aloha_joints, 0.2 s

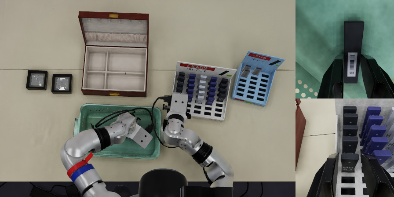R joints -47 -20 39 -3 68 29 -71, 382 -59 88, 88 -11 -47, -12 -99 1, 29. L joints -81 51 -89 -7 -1 27 -66, 267 110 17, -1 1 -100, -83 56 1, 19. Camera 1 35 1367, 28 1 -96, 3 -100 0
[-1.410, 0.897, -1.558, -0.123, -0.022, 0.480, -1.152, 0.24, -0.823, -0.358, 0.681, -0.047, 1.194, 0.514, -1.242, 0.36]

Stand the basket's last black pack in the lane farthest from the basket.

[-1.488, 0.982, -1.510, -0.245, -0.046, 0.470, -1.201, 0.09, -0.834, -0.381, 0.646, -0.158, 1.271, 0.578, -1.323, 0.34]
